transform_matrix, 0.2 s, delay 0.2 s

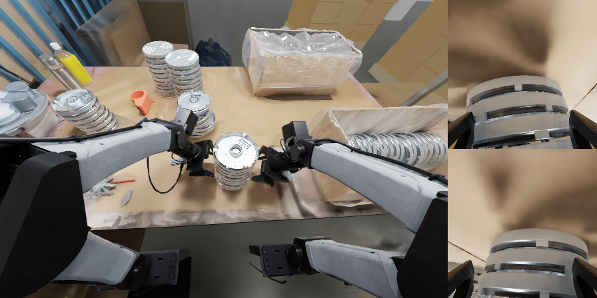R 278 -146 52, 23 49 -84, -96 27 -11, 83. L 299 19 57, 0 -56 -83, 98 -15 11, 83. Camera 52 2 548, 54 -5 -84, -6 -100 3
right matrix: -0.174 -0.958 0.229 0.278 -0.830 0.268 0.489 -0.146 -0.529 -0.105 -0.842 0.052; gripper: 0.083
left matrix: 0.185 0.983 0.004 0.299 0.816 -0.151 -0.558 0.019 -0.548 0.106 -0.830 0.057; gripper: 0.083

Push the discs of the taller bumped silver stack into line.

right matrix: -0.140 -0.962 0.234 0.273 -0.815 0.246 0.524 -0.141 -0.562 -0.117 -0.819 0.053; gripper: 0.082
left matrix: 0.194 0.981 -0.006 0.300 0.805 -0.163 -0.570 0.019 -0.560 0.106 -0.821 0.052; gripper: 0.082
